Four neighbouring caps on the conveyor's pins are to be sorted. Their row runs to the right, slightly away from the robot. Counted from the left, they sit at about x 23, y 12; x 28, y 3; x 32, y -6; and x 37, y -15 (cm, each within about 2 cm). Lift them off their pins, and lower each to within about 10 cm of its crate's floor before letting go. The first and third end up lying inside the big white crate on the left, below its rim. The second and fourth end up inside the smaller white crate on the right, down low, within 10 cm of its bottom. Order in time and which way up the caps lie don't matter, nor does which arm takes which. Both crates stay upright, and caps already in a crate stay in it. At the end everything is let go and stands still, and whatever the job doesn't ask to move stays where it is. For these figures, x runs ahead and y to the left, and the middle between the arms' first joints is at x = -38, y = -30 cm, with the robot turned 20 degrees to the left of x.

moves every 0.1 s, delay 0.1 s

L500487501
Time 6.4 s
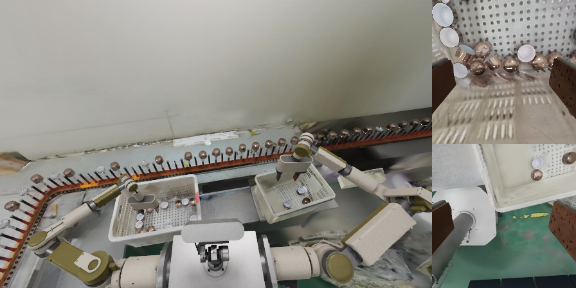C547 R584717379497600498600504501084 L384780363501600499600499506084

R497501499 L500476499500500500500
R497501499 L508469512503501500500
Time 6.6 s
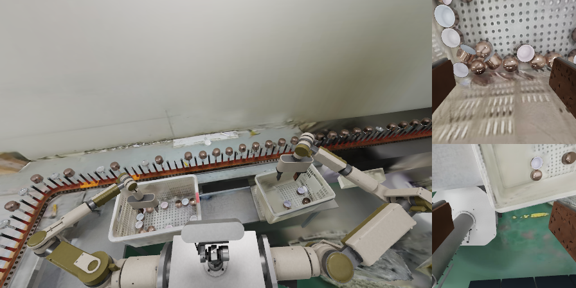C547 R584717379496600498600504501084 L384775364501600500600499506084

L515465524504502500500
L519468530505502500500
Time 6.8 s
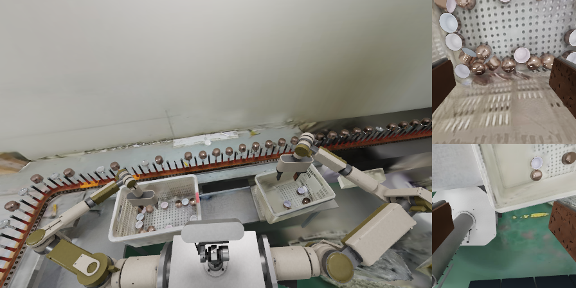C547 R584717379497600498600503502084 L387767369501600503600499504084

L520474531505502500500
L512487516
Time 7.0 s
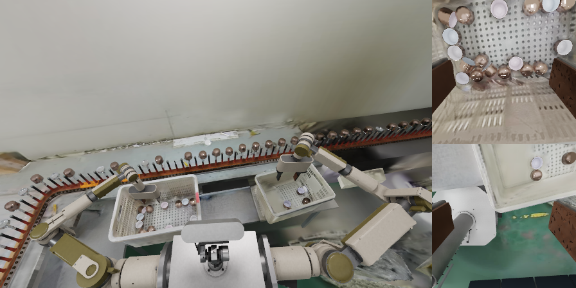C547 R584717379497600498600503502084 L391761376501600508600499503084

L503498502
L499502498
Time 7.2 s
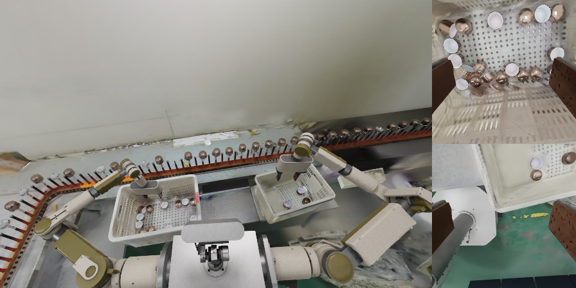C547 R584717379497600498600503502084 L392759378501600509600499503084

L499502498
L499501498
hold
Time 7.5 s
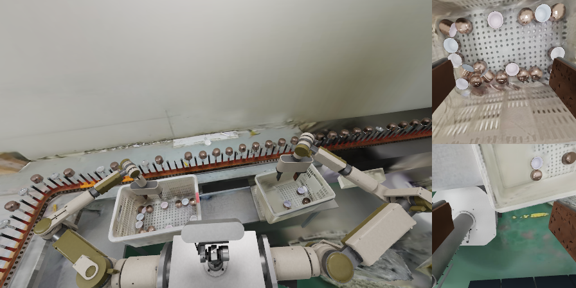C547 R584717379497600498600503502084 L392759377501600508600499503084

hold
L504500509501501500500
L515498535505502499500
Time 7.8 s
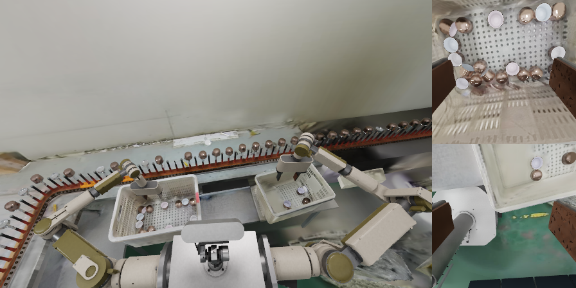C547 R584717379497600498600503502084 L392759378501600508600499503084

L530495565510503499500
L544491586514504499500
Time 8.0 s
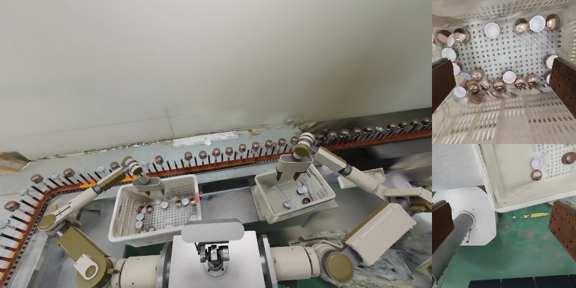C547 R584717379497600498600503502084 L397759392502599515600498501084

L557486596516506498500
L566481595517507499500
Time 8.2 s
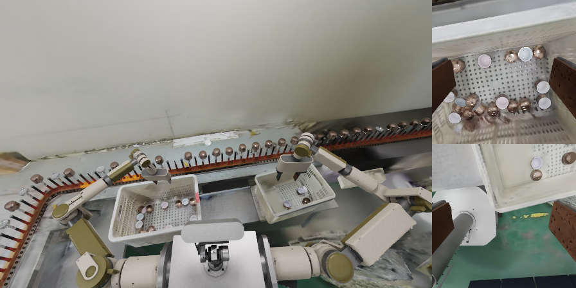C547 R584717379497600498600503502084 L408756414504596528600497496084

L569479586517506500500
L566479570514506500500
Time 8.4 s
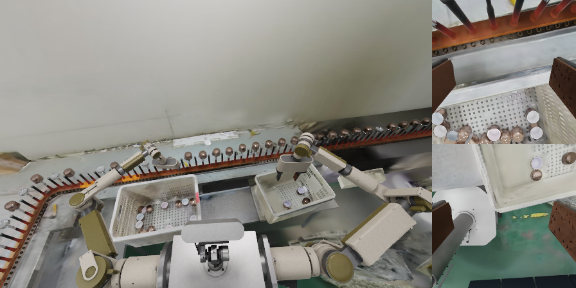C547 R584717379497600498600503502084 L422751435505591540600498492084

L554482550511506500500
L534489528507503500500
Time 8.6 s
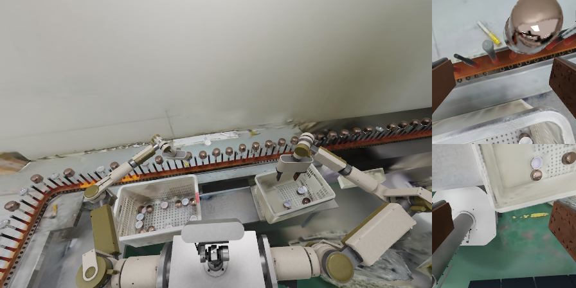C547 R584717379497600498600503502084 L433747447507587548599499487084

L514497509
L503500501
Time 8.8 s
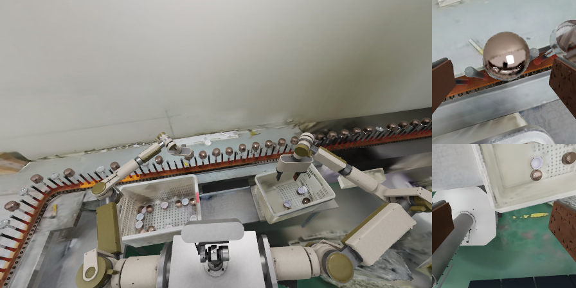C547 R584717379497600498600503502084 L437746450507586550599500486084

hold
hold
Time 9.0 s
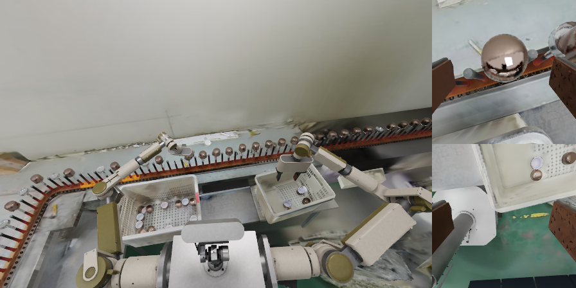C547 R584717379497600498600503502084 L437746450507586550599500486084

hold
R497501507501500500500
R488504527504499501500
R477508552507499501500
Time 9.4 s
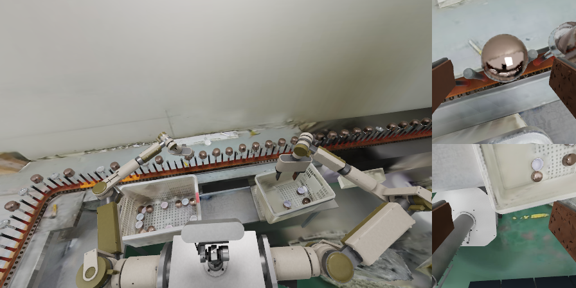C547 R581718385496600501600504502084 L437746450507586550599500486084

R465514572510498501500
R453521585513496501500
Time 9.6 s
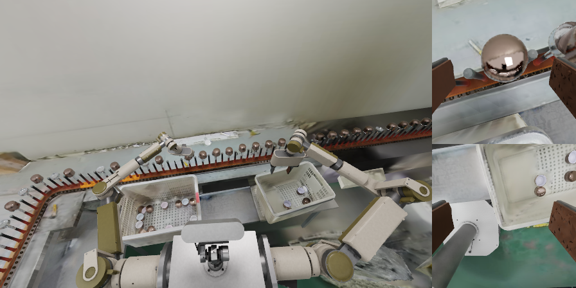C547 R573720400494599509600505504084 L437746450507586550599500486084

R443527591514494500500
R434532590515492499500
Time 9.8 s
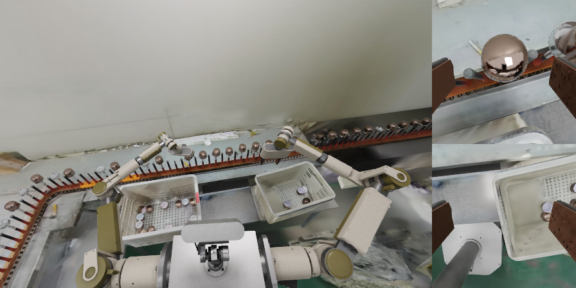C547 R561725421493598521599506508084 L437746450507586550599500486084

R427536582515491500500
R425537570514490500500
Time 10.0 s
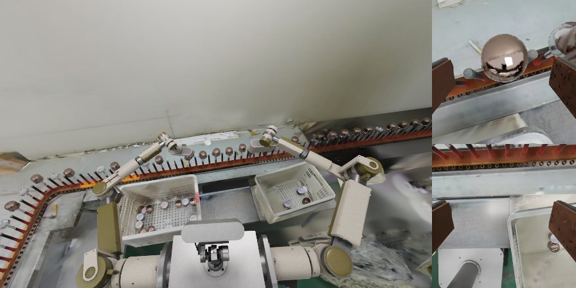C547 R545732440491594533599505516084 L437746450507586550599500486084

R427535555513490499500
R435531540511491499500
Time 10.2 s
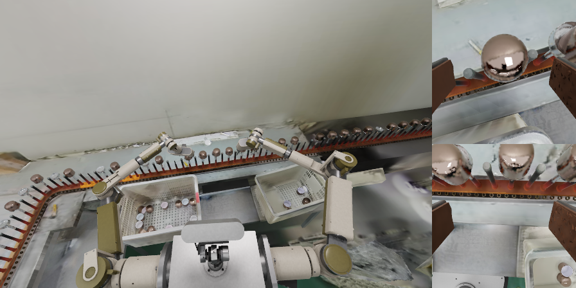C547 R529740452488590542597502523084 L436746450507586550599500486084

R448524525508492499500
R468515512504495499500
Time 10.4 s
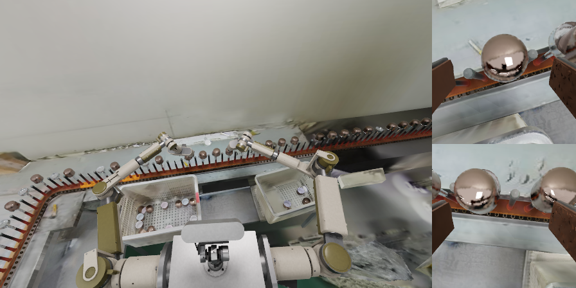C547 R517745458486587547596500529084 L436746450507586550599500486084

R488506503
R498501500
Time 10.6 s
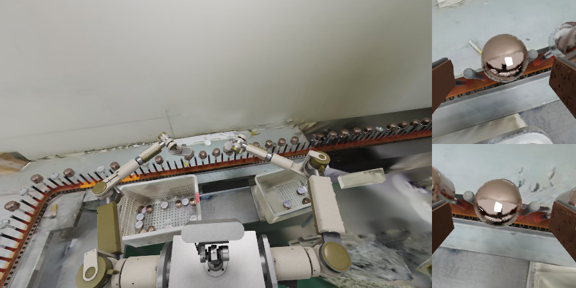C547 R514746459485587548595499531084 L436746450507586550599500486084

hold
hold
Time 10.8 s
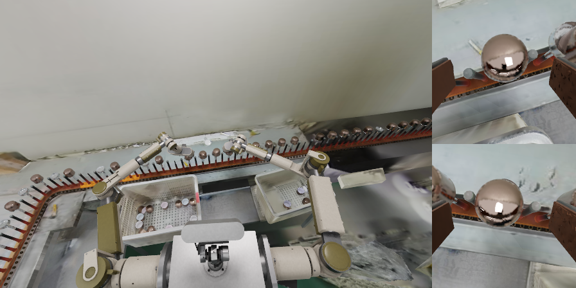C547 R514746459485587548595499531084 L436746450507586550599500486084

hold
R498505503 L501504503
R496509505 L502510506
R495511505 L502511508
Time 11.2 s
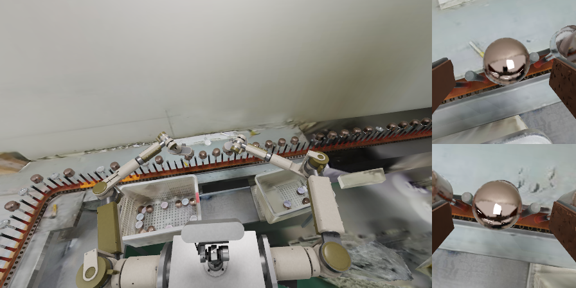C547 R513748460485587548595499531084 L436747451507586550599500487084

R496508504 L502509506
R497508505 L502509505
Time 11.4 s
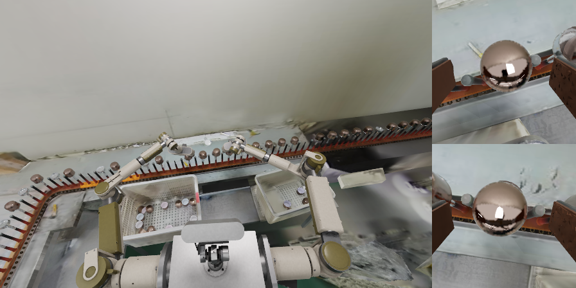C547 R513750461485587548595499531084 L437749453507586550599500487084

R497510506 L501511506
R498510504 L501511506
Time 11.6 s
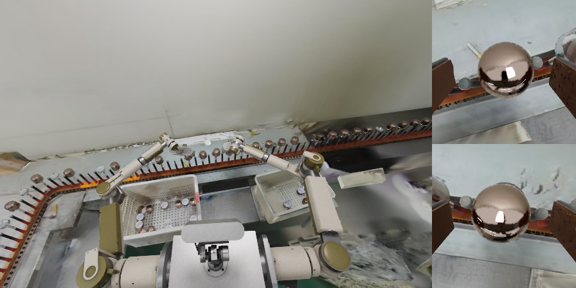C547 R512752463485587548595499531084 L437752454507586550599500487084

R498508503 L501509505
R498507504 L502508504
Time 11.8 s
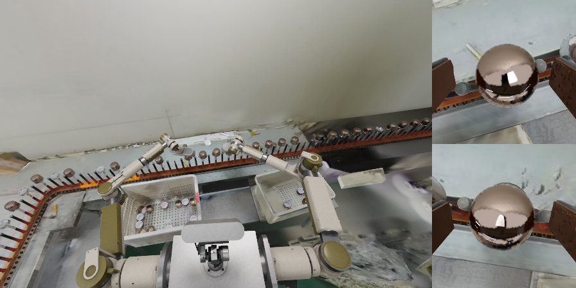C547 R512754463485587548595499531084 L437754456507586550599500487084

R499505502500500500460 L501505502500501500460
R500502500500500500460 L500501500500501500460
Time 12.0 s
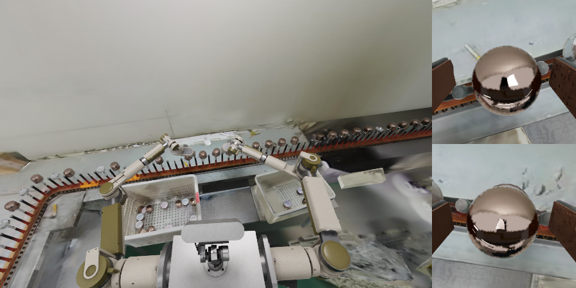C547 R511755464485587548595499531062 L437755456507586550599500486062

R500500500500500500480 L500500500500500500480
R500499500500500500491 L500500500500500500490
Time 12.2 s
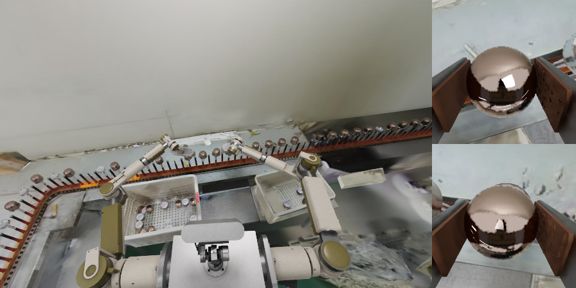C547 R511755464485587548595499531052 L437755456507586550599500486052

R500500500500500500491 L500500500500500500491
R500500500500500500491 L500500500500500500491
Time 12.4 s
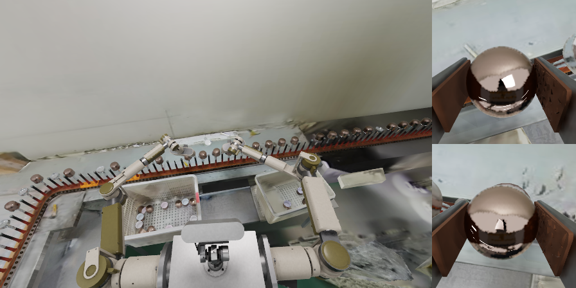C547 R511755464485587548595499531052 L437755456507586550599500486052

R500487500 L500487500
R500474500 L500474500
R509464495 L497464490
